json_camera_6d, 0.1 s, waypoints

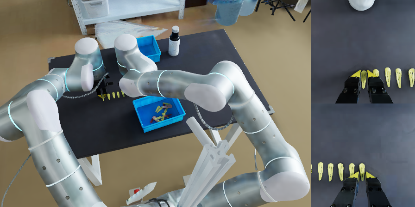R -127 -64 1314, 0 54 84, 97 -19 12, 13. L -292 -47 1306, 0 54 84, 98 -17 11, 12. Camera 1091, 0 -53 -85
{"right": {"position": [-0.127, -0.064, 1.314], "rotation": [-0.223, -0.823, 0.523, 0.975, -0.189, 0.117], "gripper": 0.013}, "left": {"position": [-0.292, -0.047, 1.306], "rotation": [-0.204, -0.826, 0.526, 0.979, -0.174, 0.106], "gripper": 0.012}}

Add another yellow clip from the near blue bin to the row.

{"right": {"position": [-0.126, -0.064, 1.313], "rotation": [-0.219, -0.827, 0.518, 0.976, -0.186, 0.116], "gripper": 0.014}, "left": {"position": [-0.292, -0.046, 1.306], "rotation": [-0.210, -0.824, 0.526, 0.978, -0.178, 0.110], "gripper": 0.007}}
